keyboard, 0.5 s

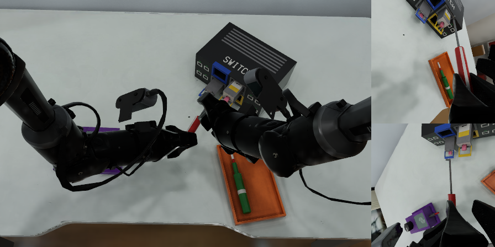R 53 548 299, -35 76 55, 63 63 -45, 33. L 8 577 280, 74 56 37, 65 -72 -22, 13. Camera 707, 1 88 48, 100 -1 0

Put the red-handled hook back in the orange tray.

R> s1 L> x13
